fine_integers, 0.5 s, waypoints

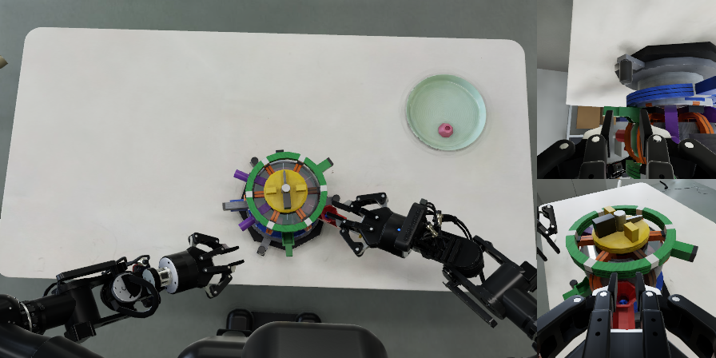R 335 -94 183, 36 84 -41, 91 -42 -5, 22. L 240 105 109, 31 -74 -59, 92 39 0, 27. Camera 140 29 1358, 21 1 -98, 5 -100 0
33493,-9448,18336,-18858,-11704,-11777,2240,24001,10473,10851,12586,19037,-6406,2727

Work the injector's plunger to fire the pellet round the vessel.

34256,-10015,18911,-19260,-10767,-11737,2225,23978,10481,10847,12596,19036,-6421,2764
